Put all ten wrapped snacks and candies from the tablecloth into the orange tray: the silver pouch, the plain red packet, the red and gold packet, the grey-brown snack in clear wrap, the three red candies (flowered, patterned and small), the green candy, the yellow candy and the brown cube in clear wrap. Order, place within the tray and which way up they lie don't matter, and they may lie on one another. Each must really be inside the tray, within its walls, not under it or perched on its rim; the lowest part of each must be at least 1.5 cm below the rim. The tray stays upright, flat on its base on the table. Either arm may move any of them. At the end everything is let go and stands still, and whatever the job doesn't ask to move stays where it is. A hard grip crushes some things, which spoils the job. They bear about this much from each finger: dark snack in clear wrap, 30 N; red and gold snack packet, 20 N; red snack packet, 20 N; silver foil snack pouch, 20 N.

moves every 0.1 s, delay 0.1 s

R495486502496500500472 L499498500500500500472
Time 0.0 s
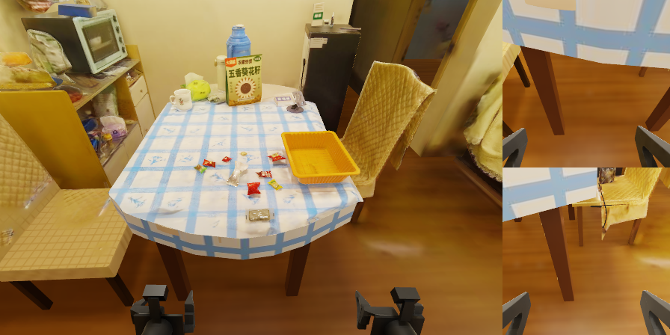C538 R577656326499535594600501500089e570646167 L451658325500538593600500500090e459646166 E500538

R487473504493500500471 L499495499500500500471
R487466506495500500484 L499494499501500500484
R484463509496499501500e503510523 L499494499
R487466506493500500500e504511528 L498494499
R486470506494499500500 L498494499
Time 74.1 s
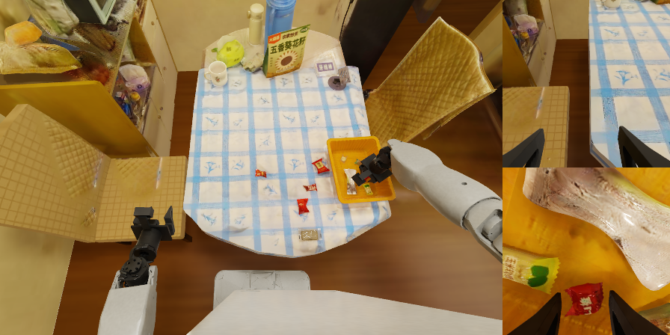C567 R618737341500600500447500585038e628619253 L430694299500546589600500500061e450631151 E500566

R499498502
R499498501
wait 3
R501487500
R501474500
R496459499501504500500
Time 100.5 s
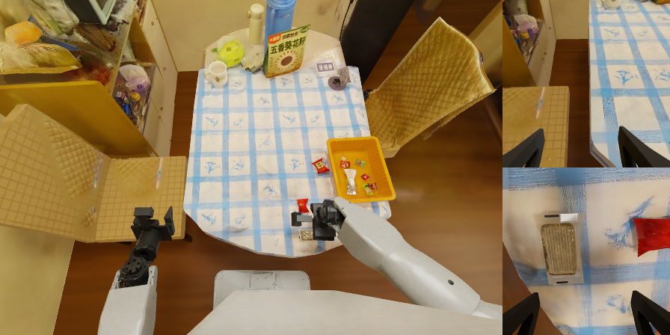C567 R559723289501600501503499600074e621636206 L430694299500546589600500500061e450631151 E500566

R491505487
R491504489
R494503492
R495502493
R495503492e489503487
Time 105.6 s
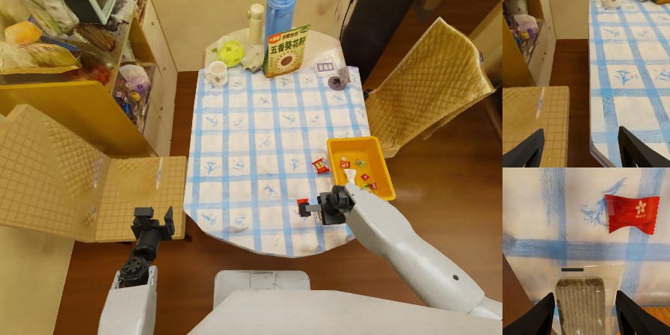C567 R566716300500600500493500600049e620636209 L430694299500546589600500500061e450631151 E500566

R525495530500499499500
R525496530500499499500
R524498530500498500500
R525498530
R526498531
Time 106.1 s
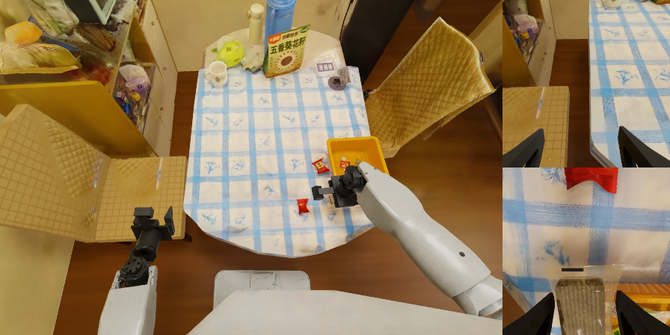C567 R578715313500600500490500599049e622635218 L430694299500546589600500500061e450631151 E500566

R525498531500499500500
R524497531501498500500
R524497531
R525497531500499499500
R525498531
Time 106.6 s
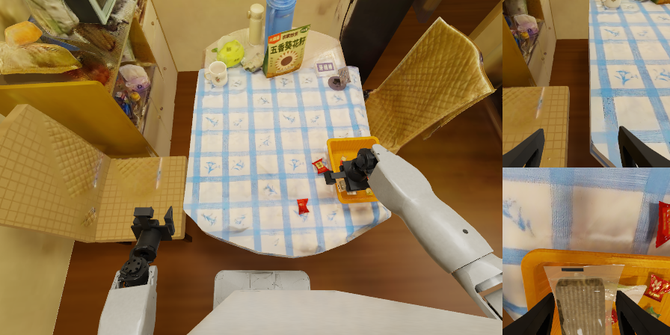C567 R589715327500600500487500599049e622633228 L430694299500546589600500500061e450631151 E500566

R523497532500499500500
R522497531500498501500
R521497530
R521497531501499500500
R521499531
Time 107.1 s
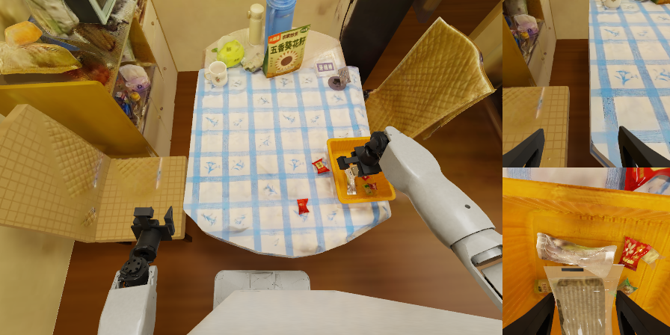C567 R602715341501600499484501599049e621630239 L430694299500546589600500500061e450631151 E500566

R520502531501498500500
R518509528
R516515525500499500500
R508512514
R502514508
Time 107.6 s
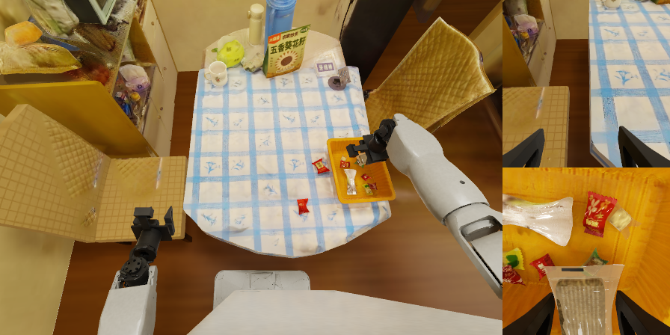C567 R613719354501600500483500599049e616628251 L430694299500546589600500500061e450631151 E500566

R500516506500498501500
R502520503
R501514503
R500509503
R499507503
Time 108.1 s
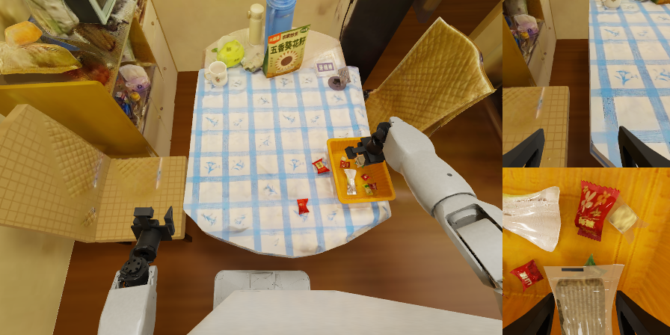C567 R614727356500600500482500598049e611627257 L430694299500546589600500500061e450631151 E500566

R498508501
R498508500
R498507500
R499507500
R499504501
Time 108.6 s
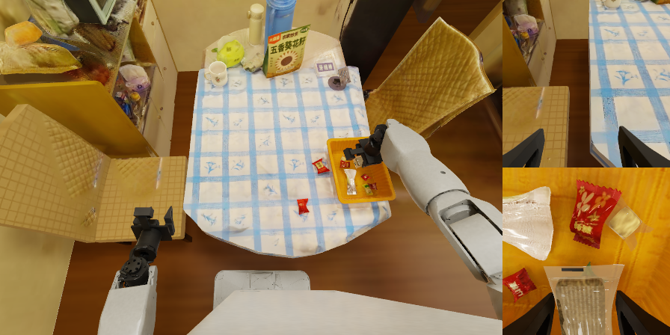C567 R614731356500600500482500598049e609627259 L430694299500546589600500500061e450631151 E500566

R499502501500500500514
R498500501500499500511
R498500501500499500506
hold
hold
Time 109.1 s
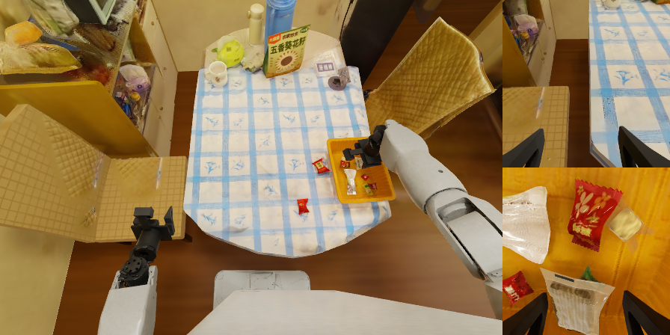C567 R614732357500600500481500598060e608627260 L430694299500546589600500500061e450631151 E500566

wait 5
R500487499
R499475499
R492464500501500499500
R493461498501500497500
R484469496501499497500
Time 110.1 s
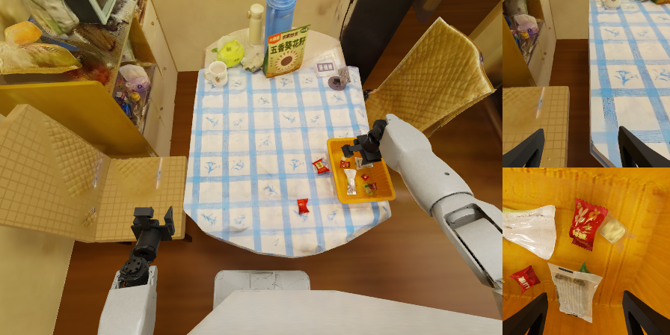C567 R610721357502600500480500598060e612628256 L430694299500546589600500500061e450631151 E500566

R476479495501498497500
R470489494501498497522
R466495493501497497522
R464499492500497497513
R463499493500497497500
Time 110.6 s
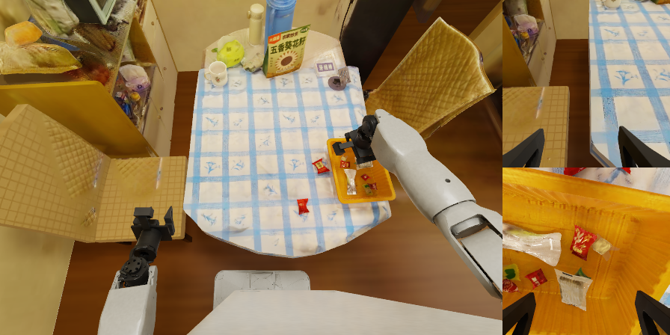C567 R599714355507600502477499597081e613629252 L430694299500546589600500500061e450631151 E500566

R463499494501498497500
R463498495501498497500
R464501494501498497500
R464504494501498497500
R477502496
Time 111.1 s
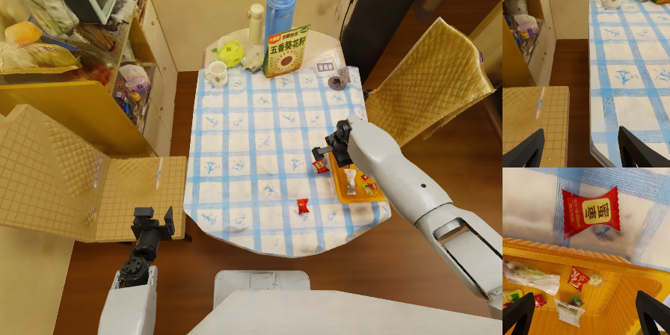C567 R582715353514599504473500596082e608632252 L430694299500546589600500500061e450631151 E500566

R482506497500499499500
R485509498500499498500
R486511497500499497500
R489508498
R492507499
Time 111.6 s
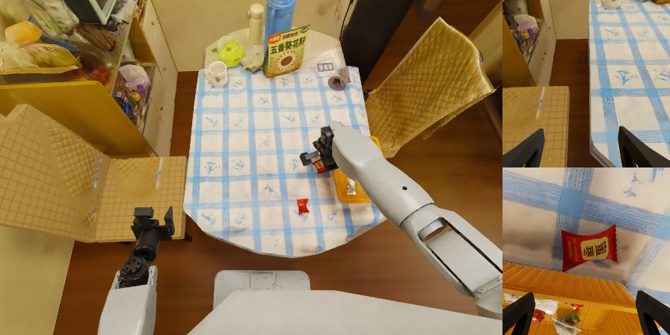C567 R573720351517598504470501595082e602634252 L430694299500546589600500500061e450631151 E500566

R497507501
R500507500
R500506500
R498506500
R497506501
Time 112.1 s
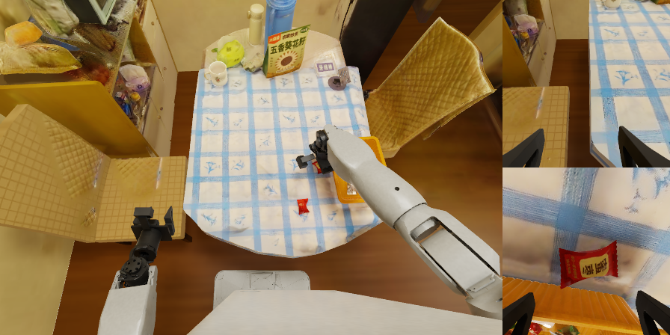C567 R572724351517598504470501595082e599634253 L430694299500546589600500500061e450631151 E500566

R498506500
R499504500
hold
hold
hold
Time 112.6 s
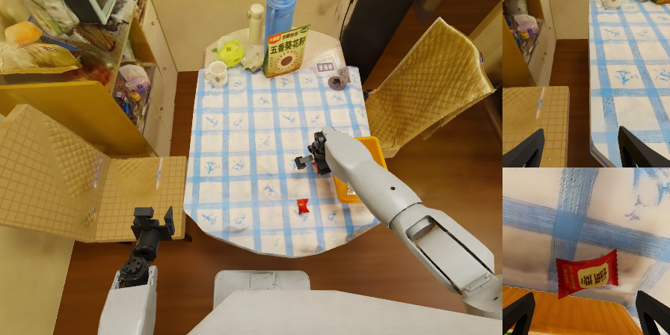C567 R571726351517598504471501596082e597635253 L430694299500546589600500500061e450631151 E500566

hold
R502509501501499500500
R503516502
R502515499
R500512499
R500511500
R500510501
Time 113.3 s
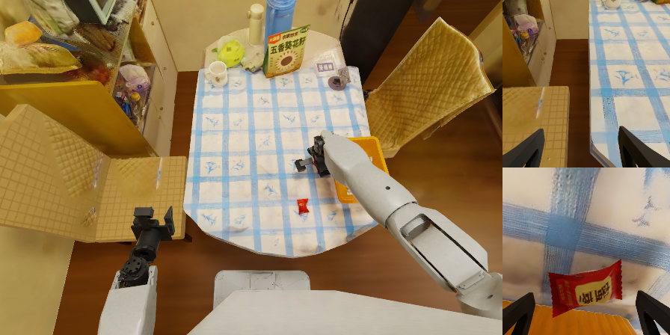C567 R572732352517598506470500595082e595635254 L430694299500546589600500500061e450631151 E500566

R501508500
R500506500500499500500
R500505501
R500506500
R500504500
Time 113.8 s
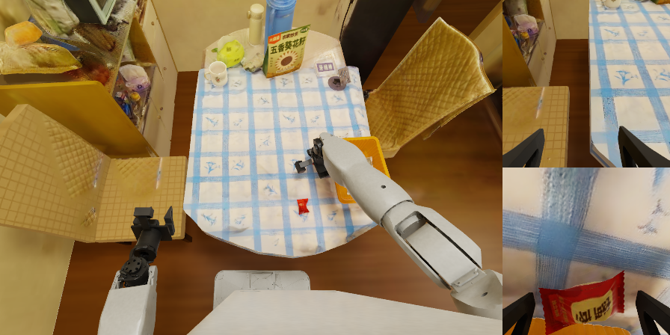C567 R573736352517598506469499595082e593635255 L430694299500546589600500500061e450631151 E500566

R499503499
R499502500
R500502500500500500495
R500501500499500500495
R500500500499500500495
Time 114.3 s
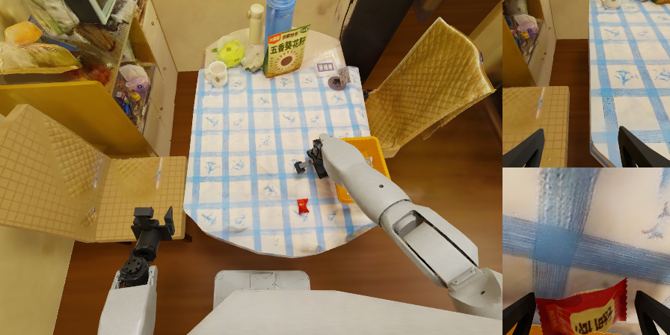C567 R573738352517598506469500595078e592635256 L430694299500546589600500500061e450631151 E500566

R499499500500500500495
R499499500500499500495
R499500499500500500495
R500499499500500500495
R500499500500500500495
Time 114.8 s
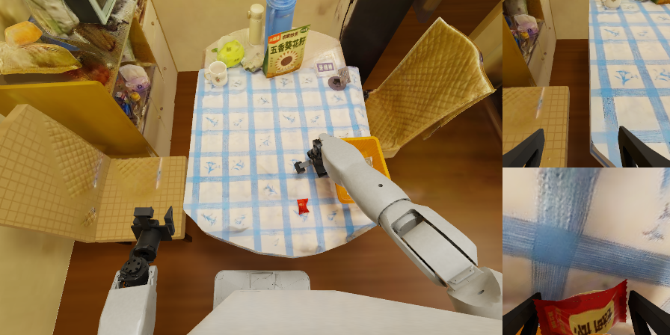C567 R573738352517598506469500595069e591635256 L430694299500546589600500500061e450631151 E500566

R501499500500500500495
R501499501500500500495
R501499500500500500495
R500499500500500500495
R500499500500500500495
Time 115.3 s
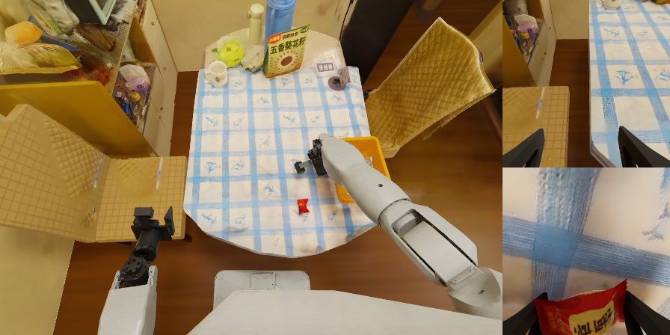C567 R573738352517598506469500595057e591635256 L430694299500546589600500500061e450631151 E500566

R500499500500500500495
hold
hold
hold
hold
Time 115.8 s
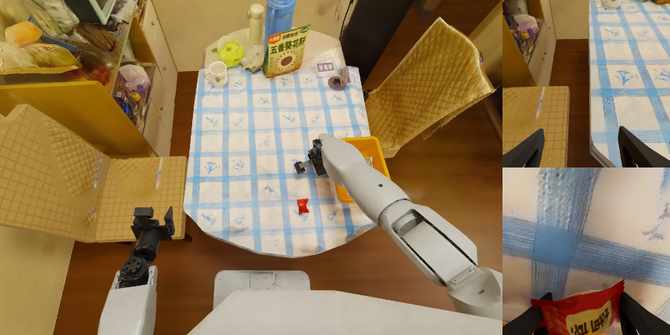C567 R573738352517598506469500595053e591635256 L430694299500546589600500500061e450631151 E500566

R500500499500500500495
R500501499499500501495
R500500500499500501495
R500500500500500500495
R499500499500501500495
R499500499500500500508
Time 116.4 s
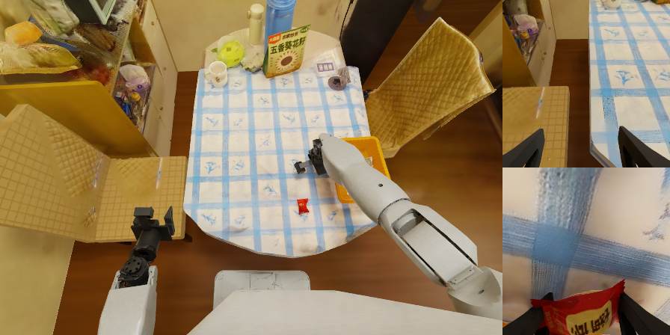C567 R573738352517598505468500595051e591635256 L430694299500546589600500500061e450631151 E500566

hold
R499488500
R499476500
R499465501500496501500
R506462500500491501500
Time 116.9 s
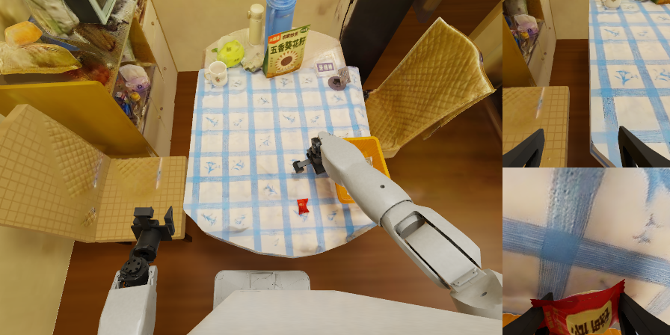C567 R570733351516599505467501594051e594635255 L430694299500546589600500500061e450631151 E500566

R513464498500485502500
R516469496499482503500
R523476491498481502500
R526481486498480501500
R529488484498480501500
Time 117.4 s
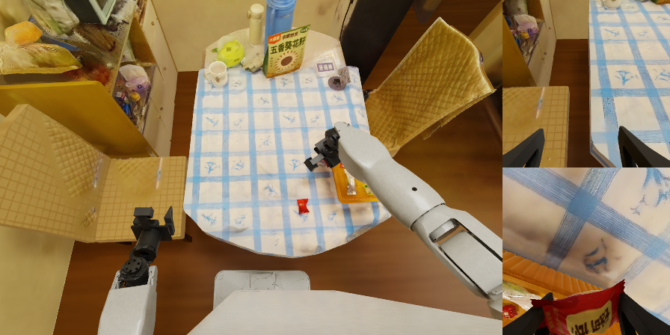C567 R575717351509599507443499582051e609631251 L430694299500546589600500500061e450631151 E500566

R531492484498480502500
R532496484498480502500
R533497483498480501500
R533501483497481500500
R532503484497481500500
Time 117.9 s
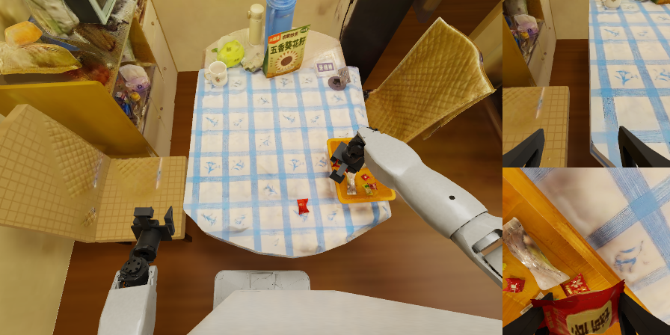C567 R588715343503600505417499556051e625625245 L430694299500546589600500500061e450631151 E500566

R530507486497480500500
R529511487497480500500
R519506494498489500500
R515509498499493499500e508488508
R510513498499492500500e506489511
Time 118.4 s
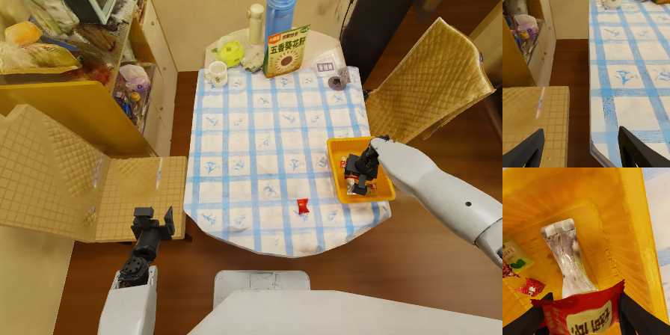C567 R598721336500600500405500530051e633620244 L430694299500546589600500499061e450631151 E500566

R512512500499491499500
R511505502500495499500
R506506502
R502507501e502493509
R503508499e502491510
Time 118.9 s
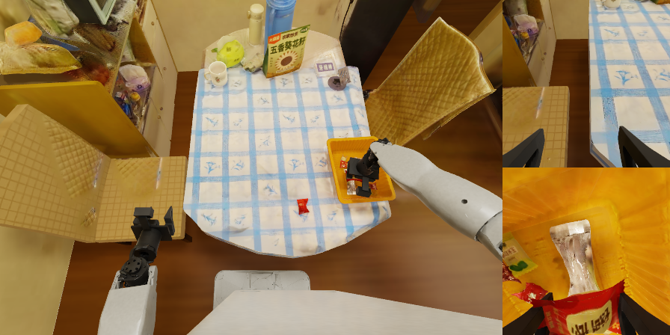C567 R601727335500600499402500521051e634618247 L430694299500546589600500500061e450631151 E500566

R503504502
R504500508
R504503505
R502505501
R499503501500500500514e502493508
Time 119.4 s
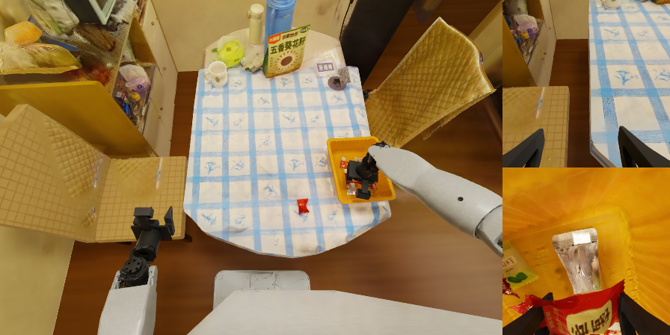C567 R602730335500600499402500521051e634616249 L430694299500546589600500500061e450631151 E500566

R499501501500499500511e503491509
R501496504501499500506
R503493508
R504496504
R503498501
